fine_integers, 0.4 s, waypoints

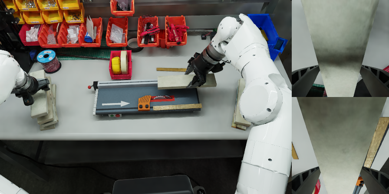R 574 -172 129, 5 44 -90, -100 3 -4, 61. L 573 455 122, 39 10 -92, -25 97 0, 60. Camera -19 0 874, 57 0 -82, -5 -100 -4
57420,-17233,12862,-19243,19718,4016,6142,57340,45484,12235,-3440,27088,752,6024

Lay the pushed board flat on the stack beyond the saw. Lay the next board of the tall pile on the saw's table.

57506,-16780,14270,-19239,19585,4018,2090,57384,45485,12435,-3442,27053,792,1950
